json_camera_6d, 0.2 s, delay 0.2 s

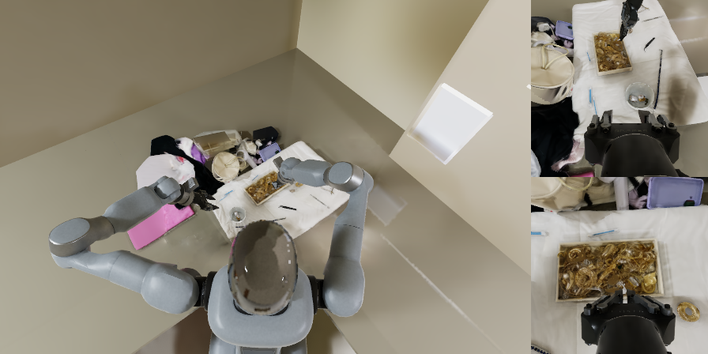R 56 58 1475, -19 32 93, 83 -46 33, 8. L -234 125 1302, 49 25 83, 45 75 -48, 49. Camera 1297, 2 -55 -83
{"right": {"position": [0.056, 0.058, 1.475], "rotation": [-0.533, -0.827, 0.179, 0.825, -0.461, 0.326], "gripper": 0.008}, "left": {"position": [-0.234, 0.125, 1.302], "rotation": [0.747, -0.612, -0.262, 0.446, 0.752, -0.485], "gripper": 0.049}}

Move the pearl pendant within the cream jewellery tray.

{"right": {"position": [0.055, 0.063, 1.494], "rotation": [-0.536, -0.824, 0.182, 0.824, -0.464, 0.324], "gripper": 0.020}, "left": {"position": [-0.234, 0.125, 1.302], "rotation": [0.747, -0.611, -0.262, 0.446, 0.752, -0.485], "gripper": 0.050}}
